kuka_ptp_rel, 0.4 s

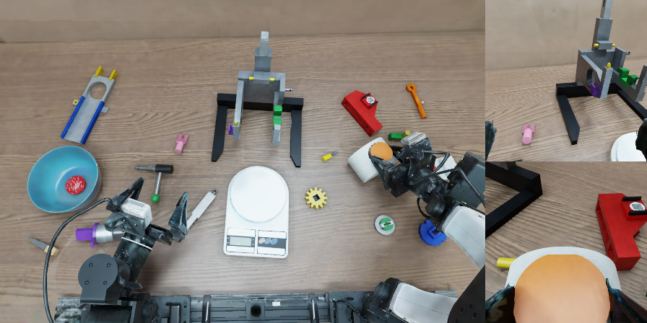R joints -30 84 28 10 -49 -39, 328 -301 105, 77 43 -48, 49 -87 -1, 50. L joints -4 1 1 -3 17 -3, 232 187 197, 94 -35 -6, -34 -94 7, 90. Camera 65 26 792, 35 0 -94, -3 -100 -1

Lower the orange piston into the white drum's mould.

R: PTP_REL {A1 -0.02, A2 0.66, A3 0.09, A4 0.60, A5 0.22, A6 0.06}
R: GRIP(75.4)
L: GRIP(91.1)
